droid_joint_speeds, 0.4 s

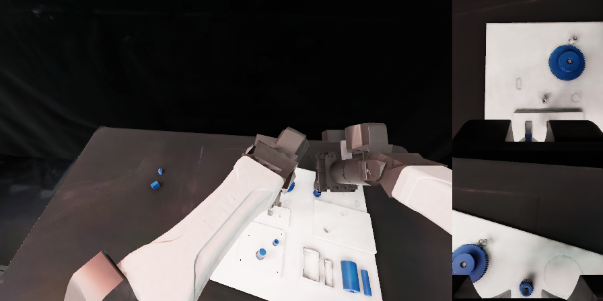R joints 3 115 88 -31 0 0, 469 -227 55, 53 2 -85, 5 -100 0, 39. L joints -36 130 117 -54 -8 -20, 409 -37 67, 39 -12 -91, -26 -97 1, 6. Camera 192 55 550, 63 0 -78, 4 -100 2

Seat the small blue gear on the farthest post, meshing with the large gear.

[0.00, 0.00, 0.00, -0.01, 0.00, 0.00, 0.49, 0.00, 0.01, 0.01, 0.00, 0.00, 0.00, 1.00]
